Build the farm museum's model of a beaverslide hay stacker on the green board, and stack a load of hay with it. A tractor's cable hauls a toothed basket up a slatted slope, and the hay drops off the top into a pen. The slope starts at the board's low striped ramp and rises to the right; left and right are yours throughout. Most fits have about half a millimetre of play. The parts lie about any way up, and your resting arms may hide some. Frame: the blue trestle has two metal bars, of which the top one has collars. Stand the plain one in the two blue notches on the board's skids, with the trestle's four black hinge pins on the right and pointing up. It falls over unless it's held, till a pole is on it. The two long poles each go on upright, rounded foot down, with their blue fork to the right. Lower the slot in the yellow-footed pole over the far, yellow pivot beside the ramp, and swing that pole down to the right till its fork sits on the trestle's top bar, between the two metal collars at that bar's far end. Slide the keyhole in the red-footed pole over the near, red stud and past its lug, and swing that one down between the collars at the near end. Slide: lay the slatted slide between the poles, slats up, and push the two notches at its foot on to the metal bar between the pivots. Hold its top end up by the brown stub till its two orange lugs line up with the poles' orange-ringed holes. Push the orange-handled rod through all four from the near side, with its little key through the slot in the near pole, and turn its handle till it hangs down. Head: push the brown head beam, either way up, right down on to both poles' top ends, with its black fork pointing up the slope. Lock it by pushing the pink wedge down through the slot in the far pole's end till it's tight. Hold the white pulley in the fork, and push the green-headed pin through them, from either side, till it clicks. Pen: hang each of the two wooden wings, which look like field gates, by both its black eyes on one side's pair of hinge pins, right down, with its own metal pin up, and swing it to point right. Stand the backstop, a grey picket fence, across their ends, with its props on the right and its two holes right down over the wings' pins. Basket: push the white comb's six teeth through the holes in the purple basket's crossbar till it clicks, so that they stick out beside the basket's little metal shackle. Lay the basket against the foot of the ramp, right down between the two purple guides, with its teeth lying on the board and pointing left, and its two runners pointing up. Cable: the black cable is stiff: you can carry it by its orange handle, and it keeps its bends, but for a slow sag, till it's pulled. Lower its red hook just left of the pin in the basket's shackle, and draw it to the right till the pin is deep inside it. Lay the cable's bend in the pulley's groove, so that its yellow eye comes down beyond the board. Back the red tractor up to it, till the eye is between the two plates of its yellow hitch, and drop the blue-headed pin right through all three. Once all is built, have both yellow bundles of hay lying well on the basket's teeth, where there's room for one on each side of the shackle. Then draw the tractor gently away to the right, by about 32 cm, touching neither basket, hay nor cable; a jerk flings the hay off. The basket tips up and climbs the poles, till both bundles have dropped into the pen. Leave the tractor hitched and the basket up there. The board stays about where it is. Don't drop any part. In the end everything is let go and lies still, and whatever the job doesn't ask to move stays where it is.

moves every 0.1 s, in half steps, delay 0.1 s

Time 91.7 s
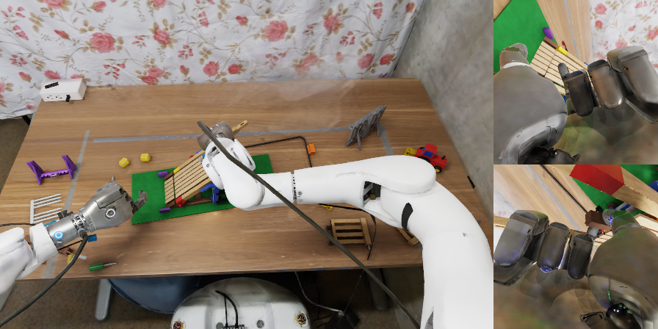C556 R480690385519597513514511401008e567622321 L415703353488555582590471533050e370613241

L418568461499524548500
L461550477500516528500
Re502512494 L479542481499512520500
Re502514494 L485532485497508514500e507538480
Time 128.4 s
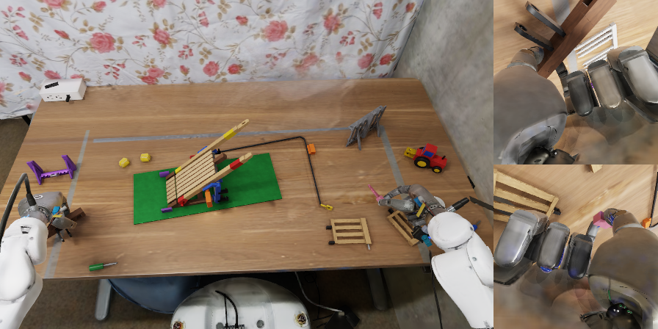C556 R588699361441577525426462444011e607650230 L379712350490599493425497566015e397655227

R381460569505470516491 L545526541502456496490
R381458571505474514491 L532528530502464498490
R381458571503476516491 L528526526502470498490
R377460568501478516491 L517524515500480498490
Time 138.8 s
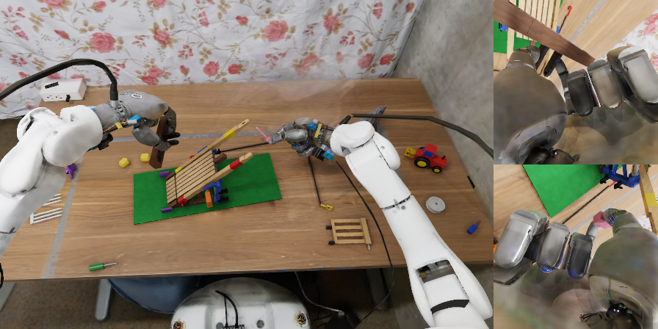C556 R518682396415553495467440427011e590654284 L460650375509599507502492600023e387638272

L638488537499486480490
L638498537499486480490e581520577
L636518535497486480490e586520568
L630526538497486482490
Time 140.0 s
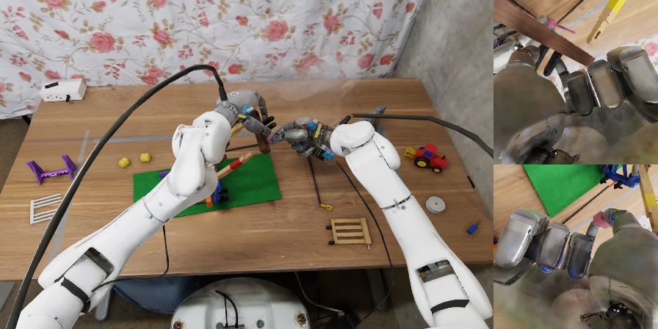C556 R518682396415553495467440427011e590654284 L513661391534594510479497598023e425651292

L496500504
L496500504
L496500504
L496500504
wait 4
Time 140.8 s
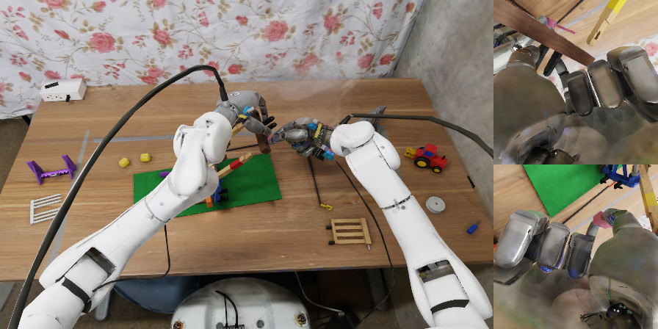C556 R518682396415553495467440427011e590654284 L512661391534594510478497598023e424651292

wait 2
L496502498498502498490
L492506495496506498490
L486506495496508498490
L492500497
L496496500
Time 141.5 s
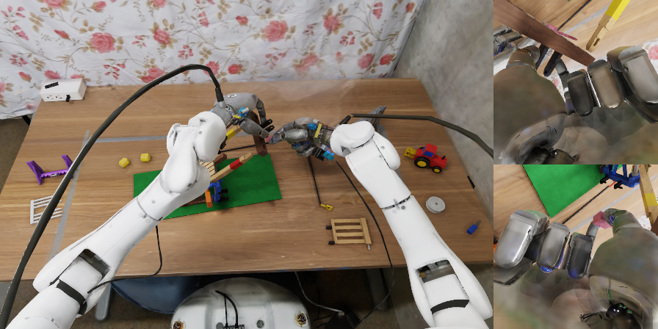C556 R518682396415553495467440427011e590654284 L510662391535593506482500598023e423651291

L502496498
L502496498
hold
L502496500
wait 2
L500500500
L498500500
L496502500
L496504500
L494506498
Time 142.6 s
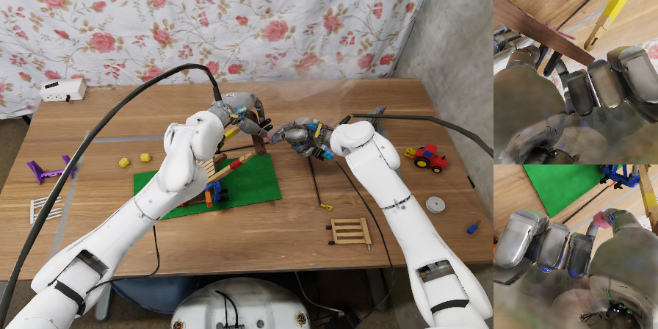C556 R518682396415553495467440427011e590654284 L510662391535593507482500598023e422651291

L494506498
L494506498
L496506498
L494506500
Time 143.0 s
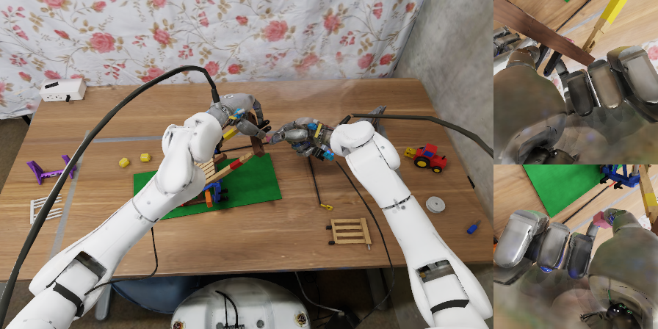C556 R518682396415553495467440427011e590654284 L509663390535593507482500598023e421652290

L494506500
L496504500
hold
hold
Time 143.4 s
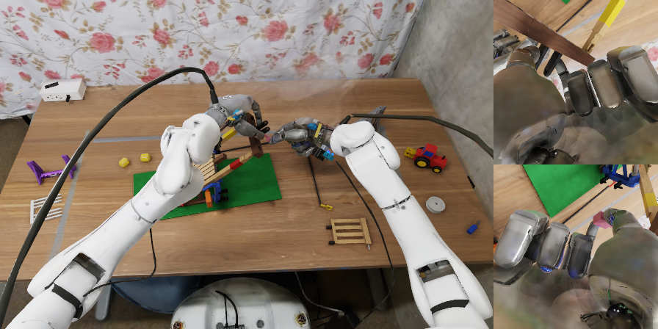C556 R518682396415553495467440427011e590654284 L508663390535593507482500598023e420652289

hold
L494506498
L490510497
L486512497
L488510497
L488510497
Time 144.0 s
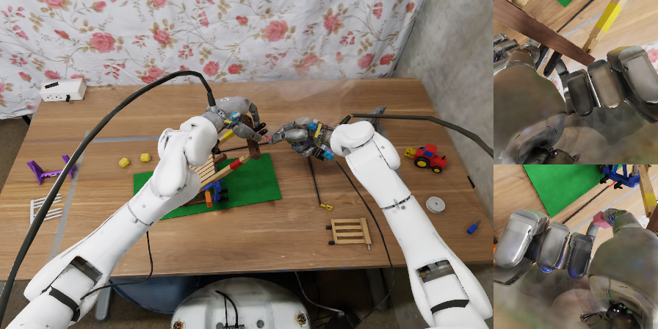C556 R518682396415553495467440427011e590654284 L506665390535593507482500598023e419653288

L488510497
L492508499
L492506499
L490508499
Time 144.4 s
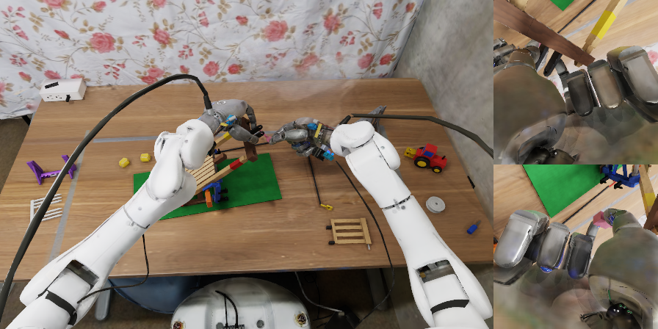C556 R518682396415553495467440427011e590654284 L505667389536593507482500598023e418653286

L490508499
L492508497
L490508497
L492506497
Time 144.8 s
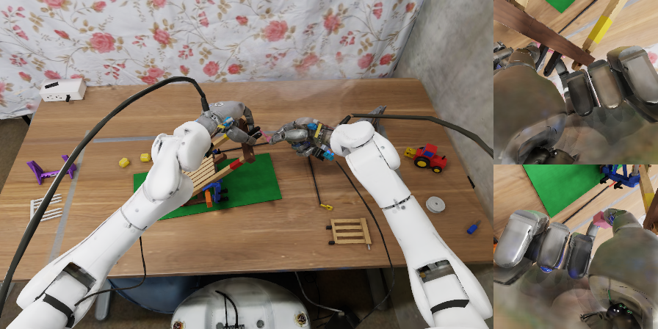C556 R518682396415553495467440427011e590654284 L503668389535593507482500598023e417654285

L496502500
hold
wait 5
R508492501508498497491
R514482503516496493491
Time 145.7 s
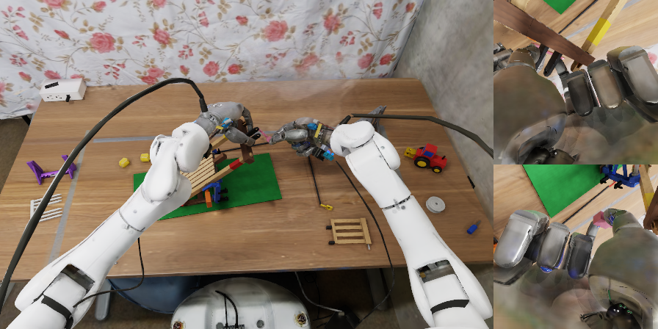C556 R518681396416554496467442426011e592653283 L503668389536593507482500598023e416654285

R524468504533490484491 L500500500500500500518
R526460504543486479491 L500500500500500500518
R524460502550482477491 L500500500500500500515
R518466499550480475491
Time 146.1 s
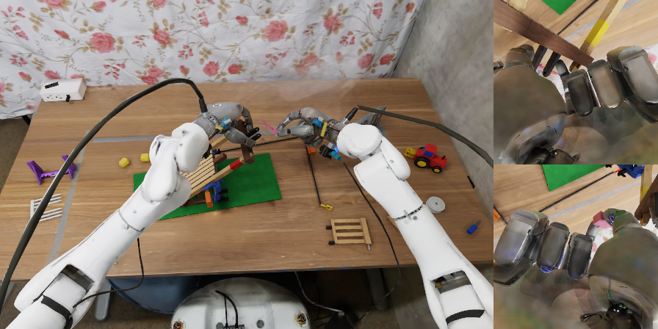C556 R523673398423564506468470410011e598652278 L502669389535593507482500598036e416654285

R516472497550480475491 L498488500
R512472497550480477491 L494478498
R510476499550480477491 L486458505498498498500
R512480501548478475491 L479448511494498496500
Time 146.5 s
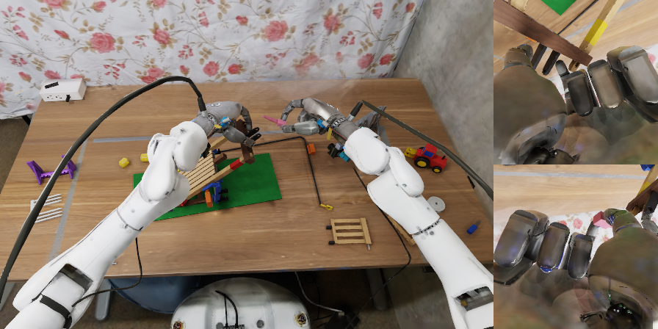C556 R525665399433572521480511403011e605649271 L501666388536593505482502598037e416653286

R508482501548478475491 L478454529489496491500
R508484503548478475491 L477470543483496489500
R502488500546476475491 L477488549479494489494
R502486502544474473491 L475494548479494489494
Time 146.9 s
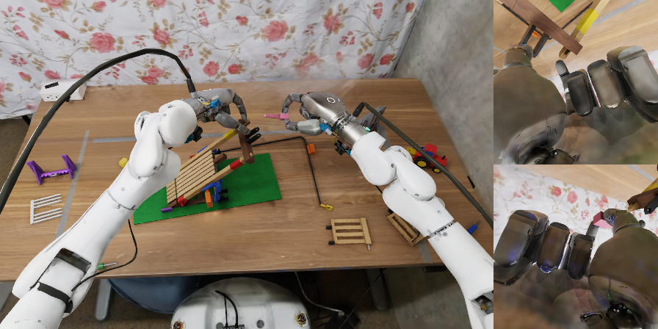C556 R526660399442573537501546411011e609645271 L497660394542591495480514597036e416648292

R500482504544474473491 L477504549477496486495
R498480506546474473491 L475510552477494486500
R496482506544474471491 L470526562471492486500
R494482506542474471491 L470538566467494482500
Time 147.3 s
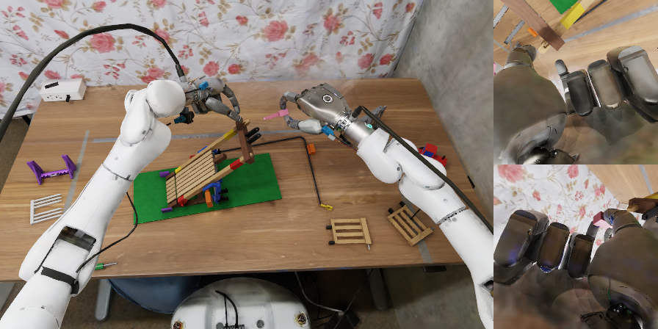C556 R525656399449570550529569433011e610640277 L493663404551584480480534592031e420642299

R490480507542472469491 L468542560471494484500
R488482507542472469491 L469544550477492488500
R484480507540472469491 L484532533484496493500
R482482507538474466491 L491522521490498495500
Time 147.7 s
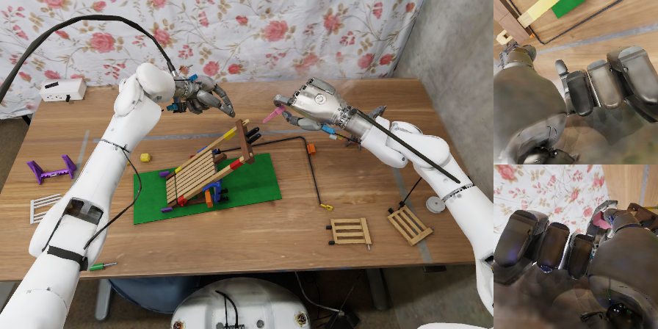C556 R522654399453564561556574464011e610634285 L488672413559575468481551584031e424635306

R478482507538474464491 L497508512
R476482504536474462491 L500500506
R472484502535474460491 L504496502
R468484502535474458491 L504494502
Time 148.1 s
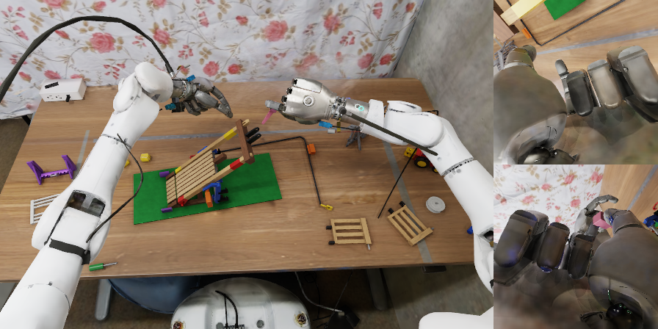C556 R518652400459560569580560495011e608628293 L487674414559573467481553583030e425633308

R462484500533474456491 L504494502
R456486497533476456491 L504496502
R450486497531476456491
R448492493529478454491
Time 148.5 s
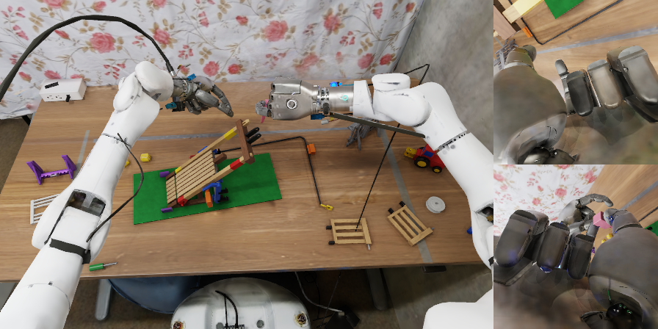C556 R512652401467555577594529519011e606621301 L487673415560573467481552583031e426633308

R446492495527482450491
R444496494527484450491
R438496492527486448491
R437502490525488448491
